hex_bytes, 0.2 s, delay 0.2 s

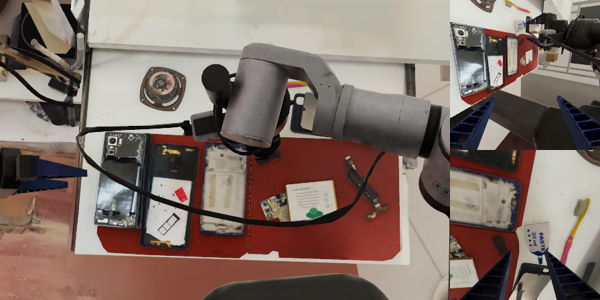R 60 1036 253, 0 100 7, -16 -7 99, 53. L -222 887 141, 87 49 8, 49 -87 4, 94. Camera 1080, 0 98 20, 100 0 0

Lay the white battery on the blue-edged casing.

7656BC7E982C80B81F5DC80080080080080080015F
